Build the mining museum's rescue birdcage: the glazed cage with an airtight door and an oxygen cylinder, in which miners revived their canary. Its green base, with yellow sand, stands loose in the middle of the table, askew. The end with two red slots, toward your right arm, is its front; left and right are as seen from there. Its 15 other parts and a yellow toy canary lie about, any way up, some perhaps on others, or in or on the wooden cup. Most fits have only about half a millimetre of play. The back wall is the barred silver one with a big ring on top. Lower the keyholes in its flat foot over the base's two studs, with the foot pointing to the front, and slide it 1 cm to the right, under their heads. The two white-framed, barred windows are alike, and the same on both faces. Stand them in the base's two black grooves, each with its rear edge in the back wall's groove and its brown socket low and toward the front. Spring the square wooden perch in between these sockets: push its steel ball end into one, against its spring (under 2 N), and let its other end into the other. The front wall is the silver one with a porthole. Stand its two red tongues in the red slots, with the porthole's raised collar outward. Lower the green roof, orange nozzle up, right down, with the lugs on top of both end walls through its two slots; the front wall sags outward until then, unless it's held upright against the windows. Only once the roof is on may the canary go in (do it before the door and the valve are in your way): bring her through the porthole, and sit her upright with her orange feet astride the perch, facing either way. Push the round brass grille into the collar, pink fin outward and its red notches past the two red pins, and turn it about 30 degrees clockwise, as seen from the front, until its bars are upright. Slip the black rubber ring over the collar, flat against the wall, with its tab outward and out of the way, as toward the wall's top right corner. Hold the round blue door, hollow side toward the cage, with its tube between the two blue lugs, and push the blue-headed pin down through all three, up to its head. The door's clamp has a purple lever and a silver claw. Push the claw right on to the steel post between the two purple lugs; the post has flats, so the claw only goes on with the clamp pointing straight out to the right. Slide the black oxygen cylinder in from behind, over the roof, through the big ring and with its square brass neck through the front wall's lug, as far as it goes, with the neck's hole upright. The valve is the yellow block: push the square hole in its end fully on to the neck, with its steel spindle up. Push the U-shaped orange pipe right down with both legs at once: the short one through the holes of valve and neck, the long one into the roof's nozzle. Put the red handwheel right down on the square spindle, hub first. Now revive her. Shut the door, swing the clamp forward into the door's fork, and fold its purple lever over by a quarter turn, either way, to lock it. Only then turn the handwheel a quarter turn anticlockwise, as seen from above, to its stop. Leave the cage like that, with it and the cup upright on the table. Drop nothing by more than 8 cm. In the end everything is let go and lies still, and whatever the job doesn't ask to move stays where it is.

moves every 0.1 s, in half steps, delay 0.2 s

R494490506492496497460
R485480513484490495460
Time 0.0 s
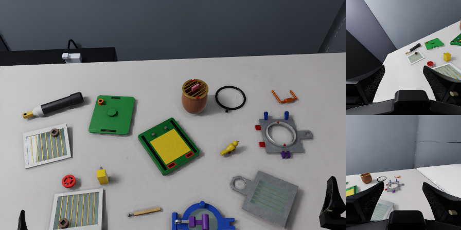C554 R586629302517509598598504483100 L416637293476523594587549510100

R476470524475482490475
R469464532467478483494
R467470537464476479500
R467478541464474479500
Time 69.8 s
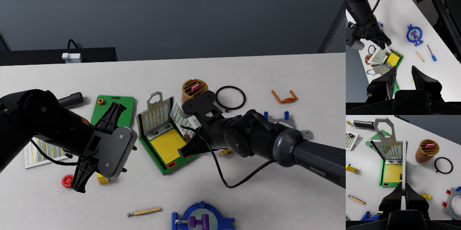C554 R515654344468581549584501554006 L478631317549586515458539418038

R506514502
R506514502
R506514502
R506514502
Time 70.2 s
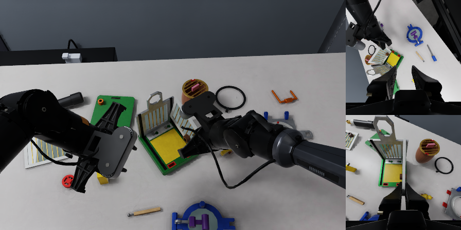C554 R515654344468581549584500554006 L478631317549586515458539418038

R506512502
R504512502
R504512502
R504510502
R504506502
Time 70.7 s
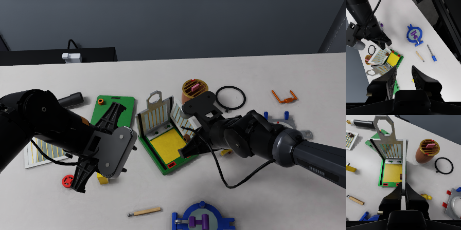C554 R516655344468581549584500555006 L478631317549586515458539418038

R504504502
R504498502
R504492502
R504490502498500498495
R502488502
R500488500
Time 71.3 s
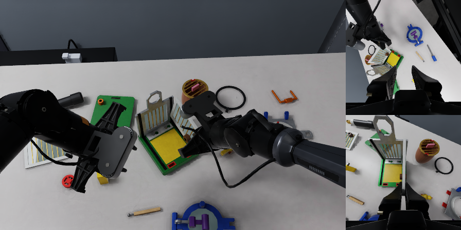C554 R516655345468581549584500554006 L478631317549586515458539418038

R498488498
R498488498
R498490498
R498490498
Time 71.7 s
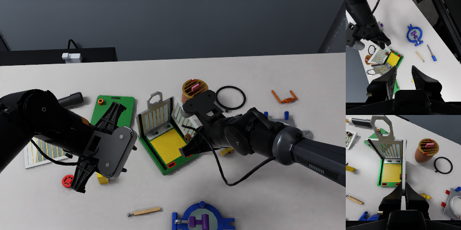C554 R516655345469582549584500554006 L478631317549586515458539418038

R498490500
R498490500
R498490500
R496492500
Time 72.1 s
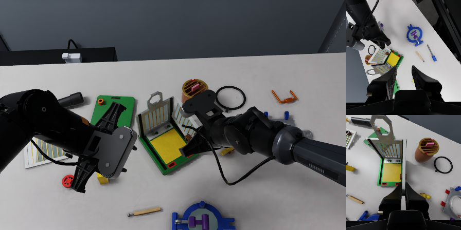C554 R516654345469582548584500554006 L478631317549586515458539418038

R498492500
R498492502
R498494500
R498496500
hold
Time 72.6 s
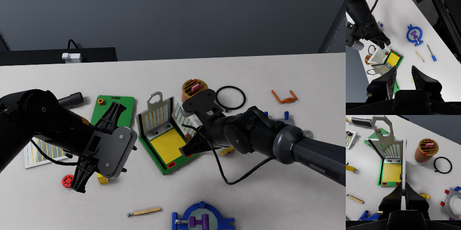C554 R516654345469582548584500555006 L478631317549586515458539418038

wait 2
R498502498
R498504498
R498504498
R498506496
R498508496
R498510498
R500510498
R500510498
R500512498
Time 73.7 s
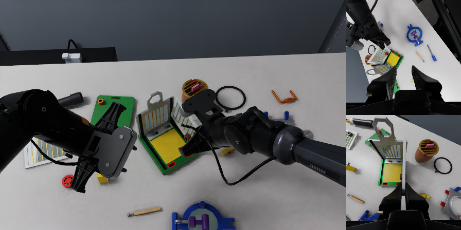C554 R516654345469582548584500555006 L478631317549586515458539418038

R500512498
R500512498
R498514498
R500516498
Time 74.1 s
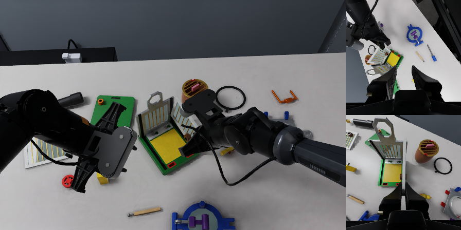C554 R516654345468582548584500555006 L478631317549586515458539418038

R500516498
R500516498
R500516498
R500516500
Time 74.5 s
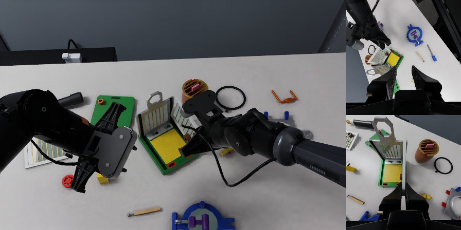C554 R516654345468581549584500554006 L478631317549586515458539418038

R500516500
R502514498
R502514498
R500512498
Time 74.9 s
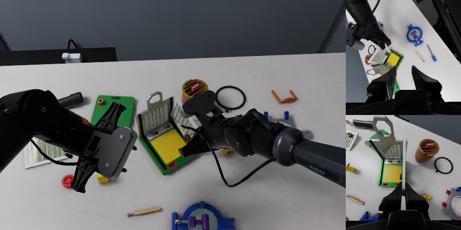C554 R516654345468581549584501554006 L478631317549586515458539418038

R500512498
R502510498
R502510498
R502510496
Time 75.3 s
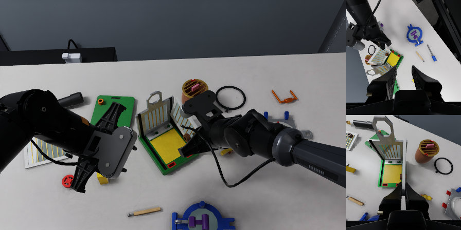C554 R516655345468581549584500554006 L478631317549586515458539418038

R502508496
R502508496
R502506496
hold
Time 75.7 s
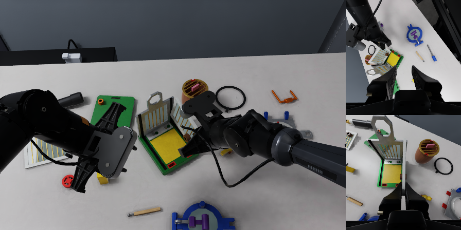C554 R516656345468581549584500555006 L478631317549586515458539418038

hold
R500498500494500498495
R500498502490500495495
R498498506485500491495
R495498510481500488495
